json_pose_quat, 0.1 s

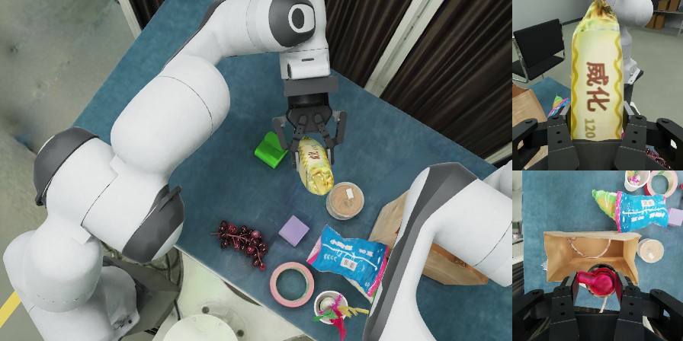R 514 -252 413, -4 -5 -100, -15 99 -4, 39. L 465 28 344, -67 -61 -41, -66 75 -3, 48. Camera 202 -32 1377, 18 13 -98, 59 -81 0
{"right": {"position": [0.514, -0.252, 0.413], "rotation": [0.022, 0.076, -0.997, 0.023], "gripper": 0.039}, "left": {"position": [0.465, 0.028, 0.344], "rotation": [0.502, 0.292, -0.788, 0.203], "gripper": 0.048}}

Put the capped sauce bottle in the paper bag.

{"right": {"position": [0.506, -0.255, 0.412], "rotation": [0.008, 0.082, -0.997, 0.002], "gripper": 0.018}, "left": {"position": [0.467, 0.027, 0.372], "rotation": [0.513, 0.300, -0.779, 0.200]}}
